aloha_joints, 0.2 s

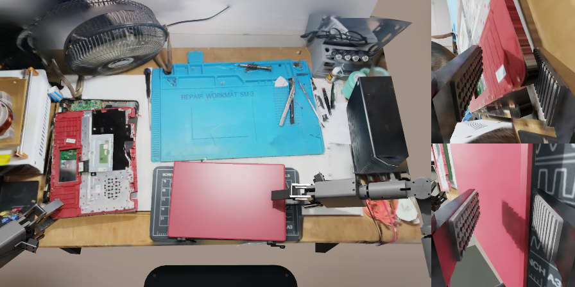R joints -100 88 101 -113 81 84 16, 314 -146 35, 8 86 -51, -5 -50 -86, 40. L joints 123 56 -75 -110 -148 9 -155, 285 413 32, 67 -56 -48, -38 30 -88, 38. Camera 15 18 1130, 38 0 -93, 0 -100 0
[2.139, 0.982, -1.312, -1.915, -2.579, 0.150, -2.707, 0.47, -1.752, 1.534, 1.764, -1.964, 1.414, 1.474, 0.285, 0.49]

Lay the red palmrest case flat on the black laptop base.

[2.197, 0.972, -1.339, -1.919, -2.573, 0.182, -2.700, 0.49, -1.762, 1.494, 1.801, -1.983, 1.445, 1.497, 0.296, 0.50]
